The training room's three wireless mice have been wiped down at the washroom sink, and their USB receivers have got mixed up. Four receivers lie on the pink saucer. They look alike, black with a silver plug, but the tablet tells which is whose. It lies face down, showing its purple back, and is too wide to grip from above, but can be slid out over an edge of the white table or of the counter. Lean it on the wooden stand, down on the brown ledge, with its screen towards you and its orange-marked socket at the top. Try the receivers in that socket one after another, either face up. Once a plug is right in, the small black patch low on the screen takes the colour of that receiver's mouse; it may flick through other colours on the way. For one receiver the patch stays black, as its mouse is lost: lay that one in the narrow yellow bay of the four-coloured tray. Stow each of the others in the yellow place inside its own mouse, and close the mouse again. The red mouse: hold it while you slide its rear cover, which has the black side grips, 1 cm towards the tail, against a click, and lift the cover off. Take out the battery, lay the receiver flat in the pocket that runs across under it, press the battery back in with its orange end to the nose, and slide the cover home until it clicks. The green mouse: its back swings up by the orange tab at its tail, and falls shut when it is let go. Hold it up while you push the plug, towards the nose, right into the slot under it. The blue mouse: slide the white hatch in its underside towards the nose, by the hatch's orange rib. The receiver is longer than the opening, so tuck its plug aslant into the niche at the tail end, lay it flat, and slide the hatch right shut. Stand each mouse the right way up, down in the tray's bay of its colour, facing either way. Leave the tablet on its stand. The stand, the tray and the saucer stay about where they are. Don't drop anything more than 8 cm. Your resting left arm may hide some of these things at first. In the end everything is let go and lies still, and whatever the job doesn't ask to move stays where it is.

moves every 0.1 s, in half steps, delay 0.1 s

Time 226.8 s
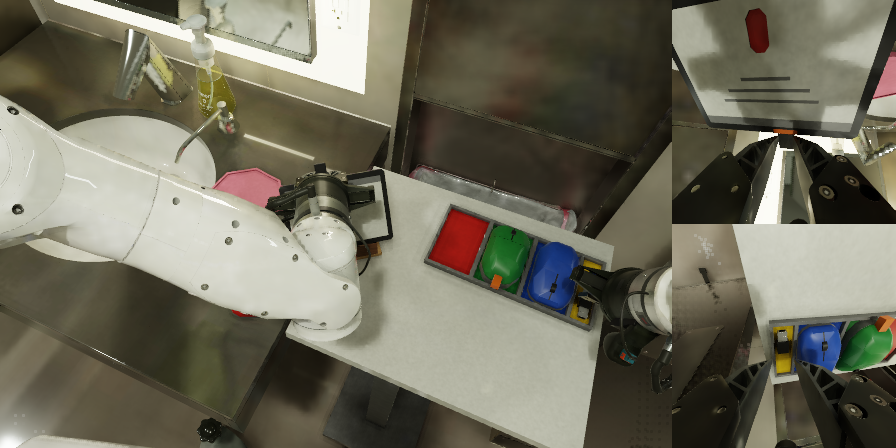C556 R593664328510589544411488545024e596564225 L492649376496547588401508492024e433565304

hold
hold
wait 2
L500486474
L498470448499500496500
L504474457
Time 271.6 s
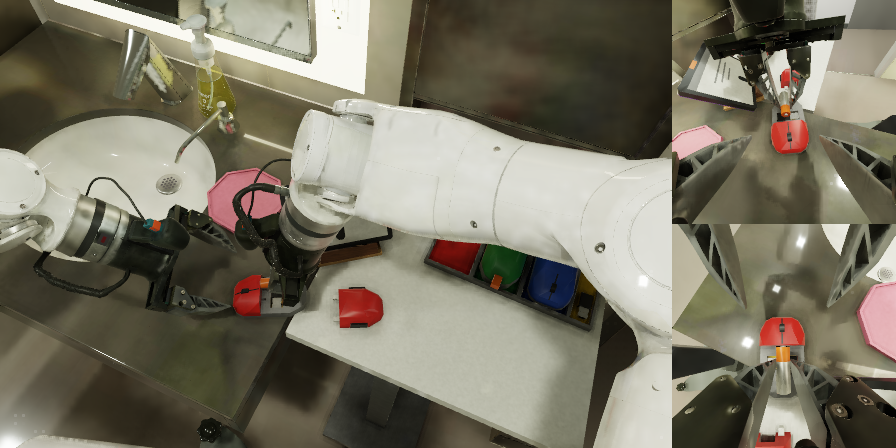C556 R474665335465593499497500600013e552565286 L459661335573568503496510401085e369577269

L490506498488490490500
L488504500490490489500
L492504497491492491500
L496502499495496497500
hold
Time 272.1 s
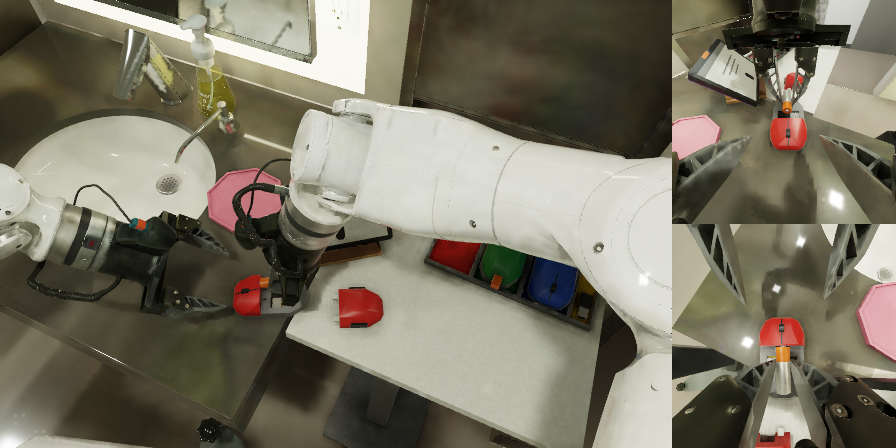C556 R474665335465594499497500600014e552565286 L457662335578563504504502400085e368580268

hold
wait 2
R502502498502500498490
R502504498
R501514496
R502524498
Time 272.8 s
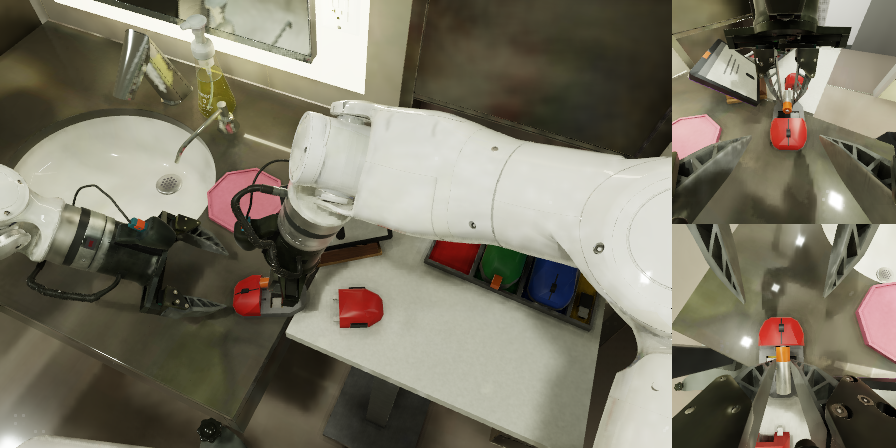C556 R474666335465594500497499600014e552565286 L457662335578563504504501400085e368580267

R501522496
R499516496
R498514498
R498512498
R500512498
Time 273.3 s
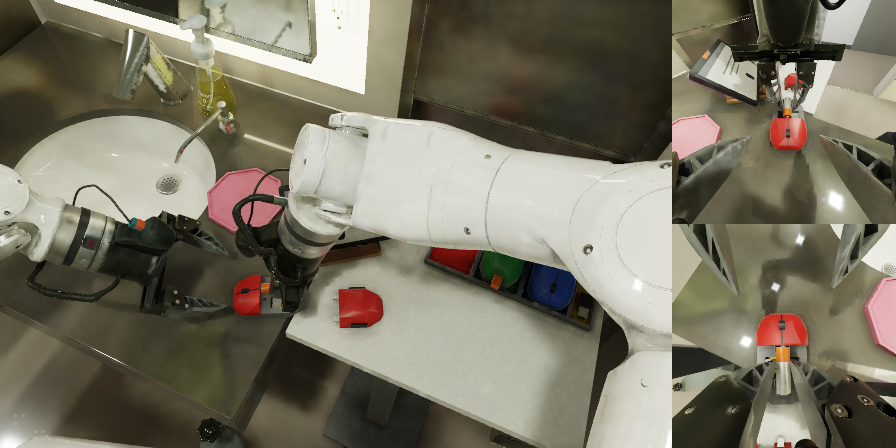C556 R474670335465594500497499600014e552567287 L457662335578563504504501400085e368580267

R500514498
R502512498
R502512498
R502512500
R502510498
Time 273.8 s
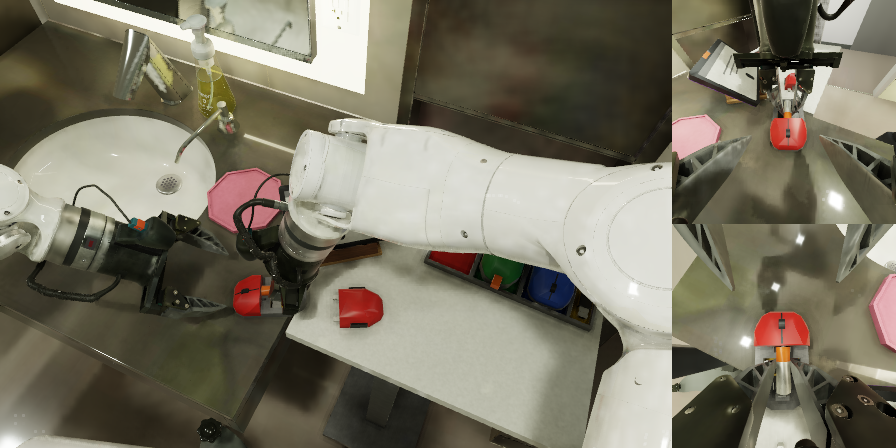C556 R474672335465594500497499600014e551568288 L457662335578563504504501400085e368580267

R500506498
R500504498
R500504498
R502504498
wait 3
R502502498500500498515
R500502500500500498515
R500500500500500498512
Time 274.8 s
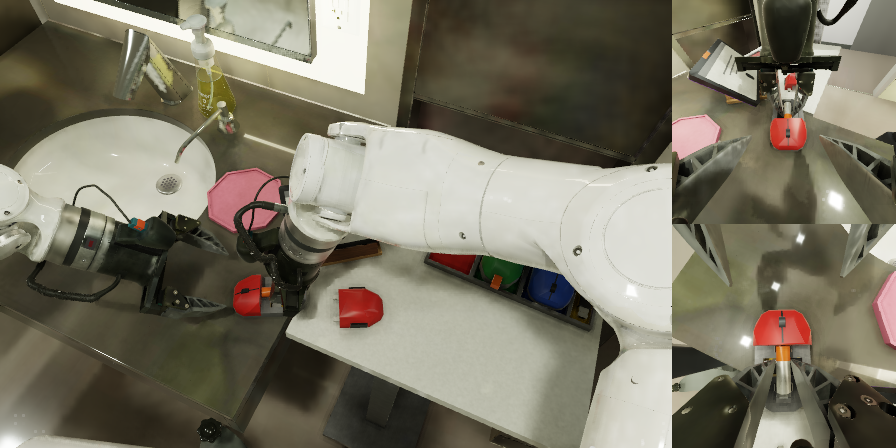C556 R474673335466594499497499600021e551568288 L457662335578563504504501400085e368580267

hold
hold
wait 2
R502472500
R506446499
R528438500501500506516
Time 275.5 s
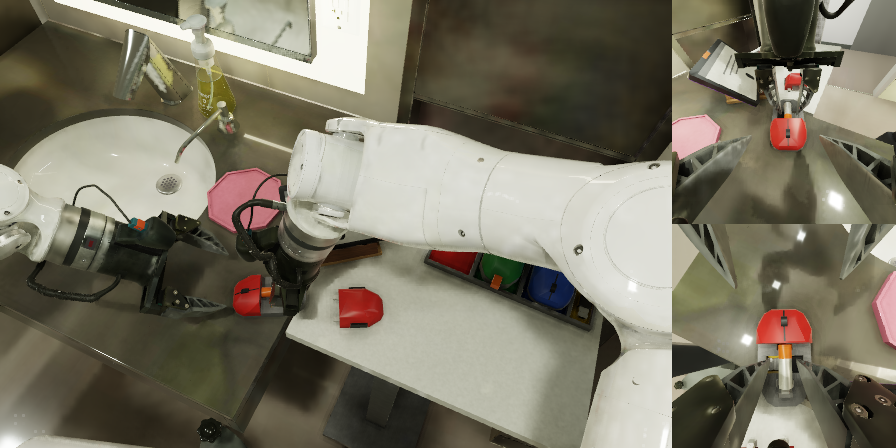C556 R474670335467594499497500600027e552567287 L457662335578563504504501400085e368580267

R552446496500500512516
R566466494500500514533
R567480490500500514526
R559488487498500512514e568518466
R559500489498500514520e566528468
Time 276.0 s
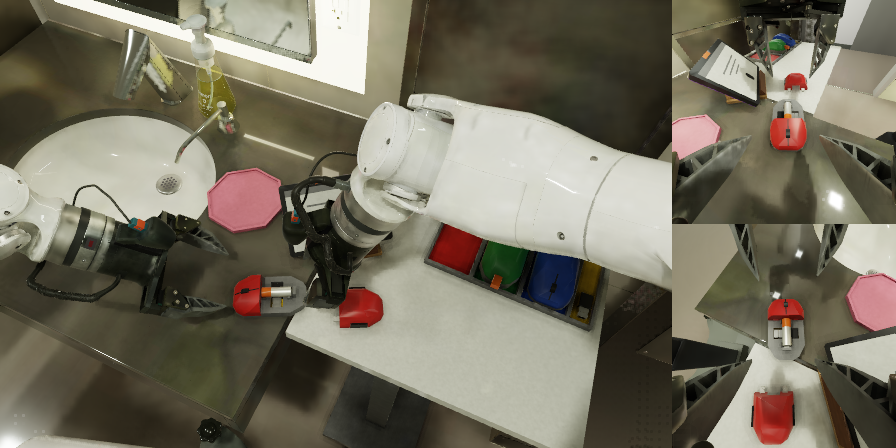C556 R489660334457590499497500600067e566563278 L457662335578563504504501400085e368580267

R555512488498500516518
R555518488498500512510
R531512491499500506500
R523514495499500506500
R523516495499498506500
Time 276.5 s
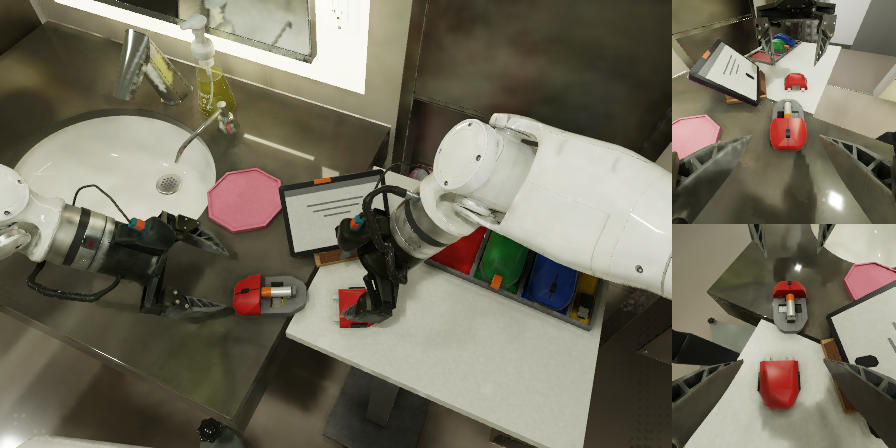C556 R500661332448586499497500600085e578569272 L457662335578563504504501400085e368580267

R530518496499502504500
R520512497501502506500
R516512496
R513510494
R510508497498498502500
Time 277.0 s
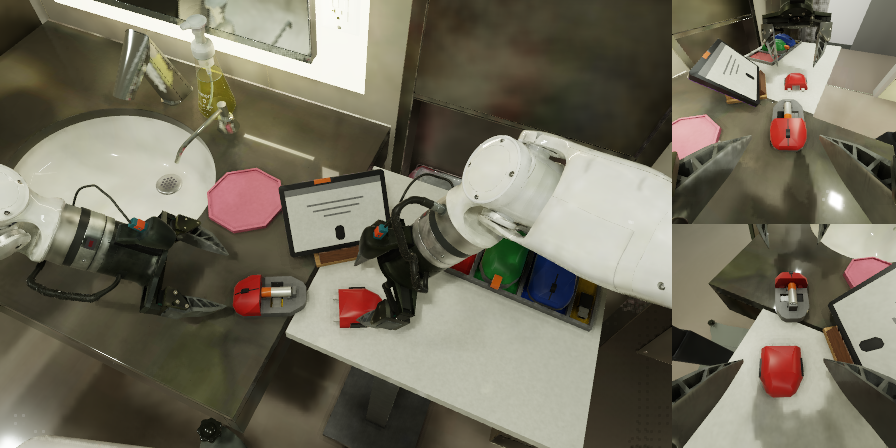C556 R506665331445583499497500600085e582571269 L457662335578563504504501400085e368580267

R510508497499498504500e510516497
R512508498e511516494
R510506499
R504504499
hold
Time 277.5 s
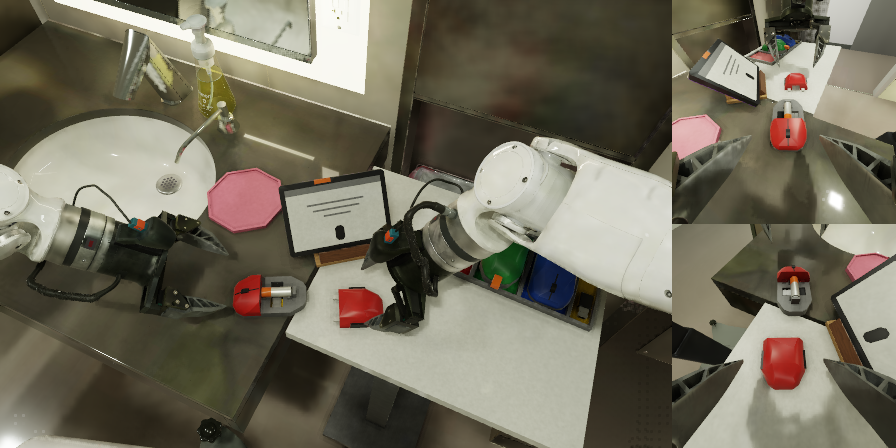C556 R508666331444583498497500600085e583574268 L457662335578563504504501400085e368580267

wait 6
R498516502500500502500
R496530503501500504500
R496534501
R496520499
R492514499
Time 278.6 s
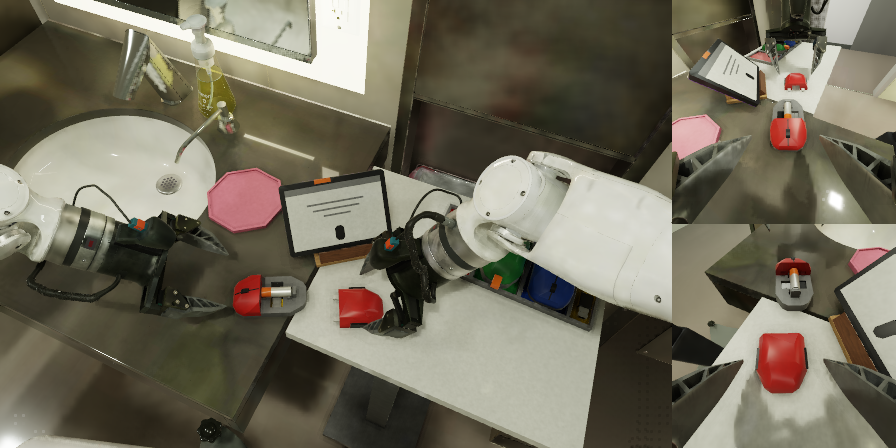C556 R508671331442581498497500600085e583576270 L457662335578563504504501400085e368580267

R490514499
R490514498
R492510499
R492510499
R492510499
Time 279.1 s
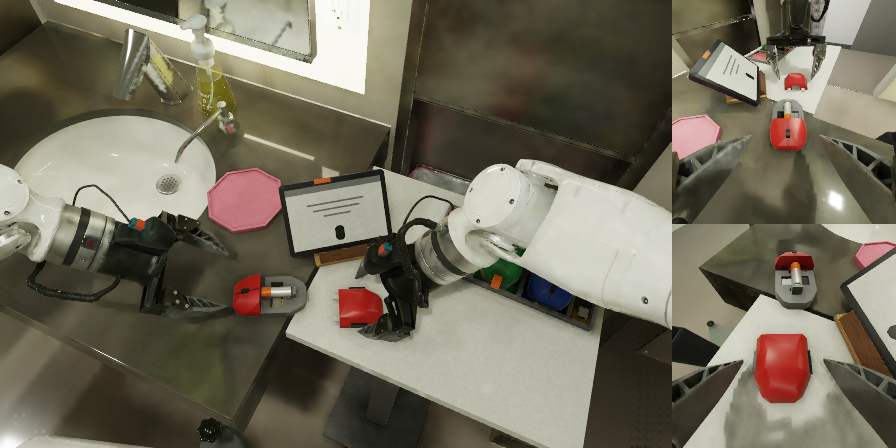C556 R506674331442581498497500600085e582578271 L457662335578563504504501400085e368580267

R492510499
R492508499
R496504499
hold
R498500500498500500460
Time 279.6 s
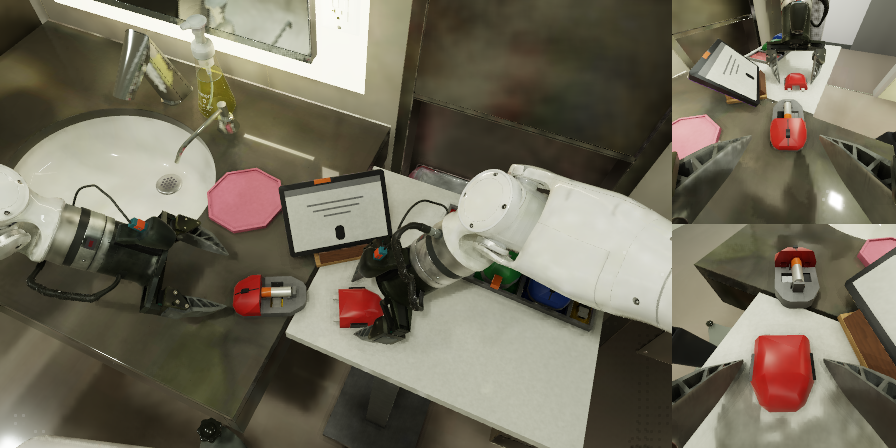C556 R505676331442581498497500600085e582579272 L457662335578563504504501400085e368580267

R498500500498500500460
R498500500500500500460
R498500498500500500460
R498498498500500500460
R500500500500500500460
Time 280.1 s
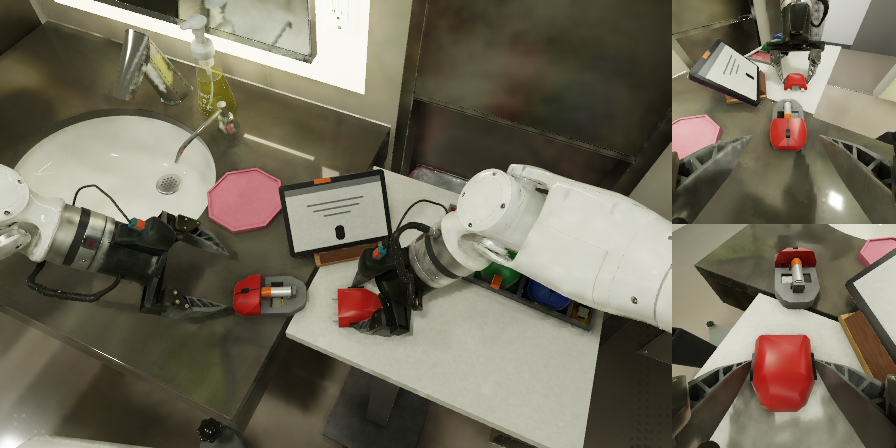C556 R505676331442581498497500600063e582578272 L457662335578563504504501400085e368580268

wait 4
R498470500 L516522498
R496440501 L530544496
R493446505 L525536492
R467470507 L520528497
R442484506 L524528500
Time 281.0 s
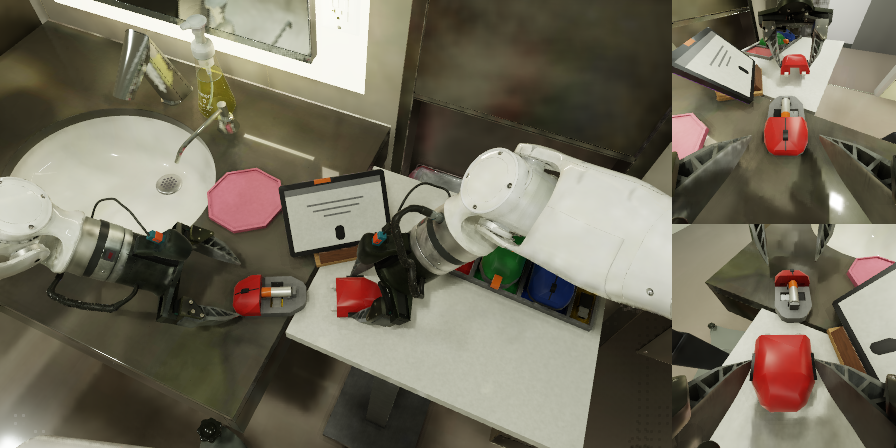C556 R503668331442581498497500600063e582575271 L461669334578563504504501400085e370580272

R426480509 L524534500
R456488506e486508516 L514522500
R458492506e486510516 L510514501
R451494509 L511510504
R446490506 L510508502
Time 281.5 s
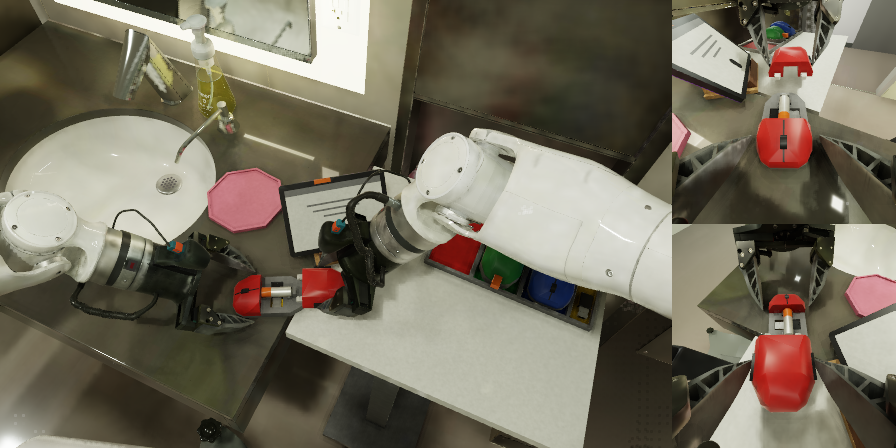C556 R490665333442582498497500600063e576575276 L466674334578563504504501400085e373580277

R461492508 L508506503
R469496507 L508506503
R480498503 L505504503
R490508501 L500500502500500498460
R492514501 L500500502500500498460
